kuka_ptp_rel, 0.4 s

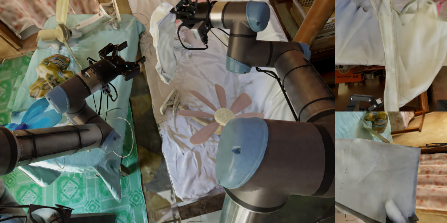R joints 91 -57 86 -164 -38 51, 758 -25 399, 43 79 -44, 20 39 90, 19. L joints 56 -63 124 -230 -93 1, 615 97 366, 78 -60 -18, 61 79 1, 88. Camera 133 -114 1030, 37 10 -92, 12 -99 -6

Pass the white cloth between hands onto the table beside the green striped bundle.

R: PTP_REL {A1 0.09, A2 -0.08, A3 0.07, A4 0.10, A5 -0.30, A6 -0.33}
R: GRIP(0.0)
L: PTP_REL {A1 0.19, A2 -0.02, A3 -0.07, A4 0.25, A5 -0.41, A6 -0.08}
L: GRIP(87.4)
